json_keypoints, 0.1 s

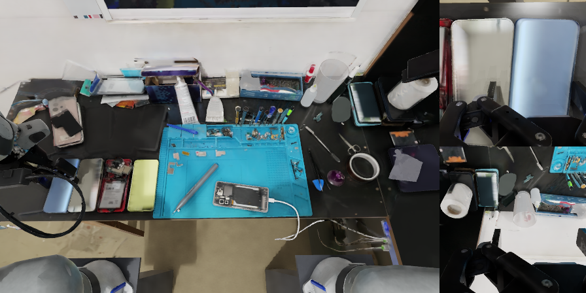R 347 -366 389, 45 -2 -89, 0 100 -3, 87. L 276 455 15, -25 -19 -95, -4 98 -19, 87. Camera 73 -5 711, 42 0 -91, -1 -100 0
{"right": {"points": [293.1, -363.1, 495.8, 347.7, -419.4, 390.3, 347.3, -312.0, 387.5]}, "left": {"points": [306.3, 478.3, 129.1, 273.7, 508.1, 5.3, 277.9, 402.8, 25.4]}}

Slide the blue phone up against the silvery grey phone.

{"left": {"points": [306.2, 472.6, 129.2, 273.7, 502.6, 5.4, 278.0, 397.0, 25.4]}}
